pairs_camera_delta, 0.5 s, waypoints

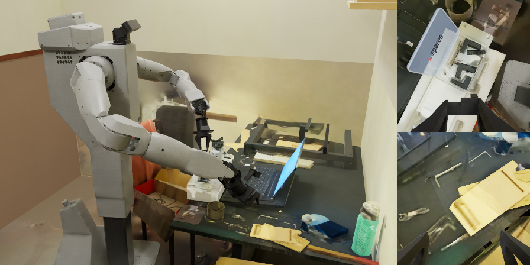R 209 280 1496, 52 62 59, 56 28 -78, 74. L 27 83 1834, 8 99 -15, -99 6 -14, 30. Camera 933, 0 -94 -34

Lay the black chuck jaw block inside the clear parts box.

R: position x=+0 y=+0 z=+0 rotation rx=+0.1 ry=+0.0 rz=+0.1 grip=+1 | L: position x=-5 y=+72 z=-24 rotation rx=+8.3 ry=+6.6 rz=-1.0 grip=-6
